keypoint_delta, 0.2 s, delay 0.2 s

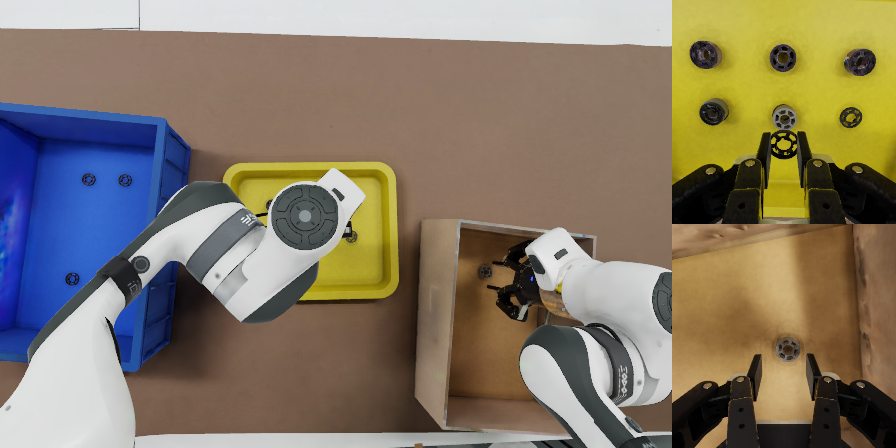R 337 808 -34, -19 98 5, 27 0 96, 43. L -12 780 42, 0 100 0, 100 0 6, 23. Camera 862, 4 100 8, 100 -4 0

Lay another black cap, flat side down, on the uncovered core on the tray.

R499499502502501503499501494 L499499500476501499521500501
